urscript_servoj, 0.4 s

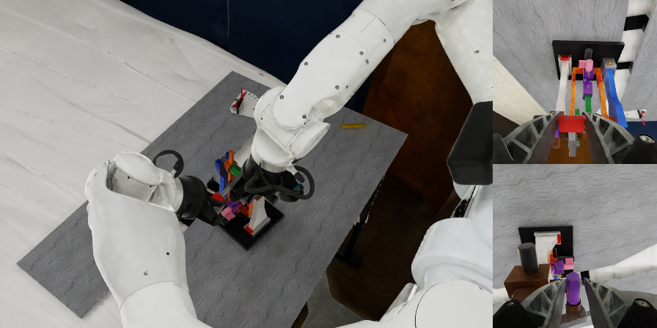R joints 39 -81 -29 -105 20 3 58, 379 52 343, 26 5 -96, 16 98 9, 24. L joints -9 -39 13 -85 130 -15 72, 425 95 338, -12 -64 -76, 99 -16 -2, 24. Camera 108 450 1038, 36 -52 -78, -82 -57 0
servoj([0.6838, -1.4077, -0.5077, -1.8242, 0.3525, 0.0482, 1.0064]) # right
rq_move(181) # right
servoj([-0.1540, -0.6788, 0.2223, -1.4919, 2.2655, -0.2602, 1.2480]) # left
rq_move(180) # left

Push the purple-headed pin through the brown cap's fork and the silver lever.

servoj([0.6825, -1.4103, -0.5068, -1.8241, 0.3561, 0.0449, 1.0068]) # right
rq_move(180) # right
servoj([-0.1492, -0.6791, 0.2211, -1.4849, 2.2604, -0.2490, 1.2462]) # left
rq_move(139) # left
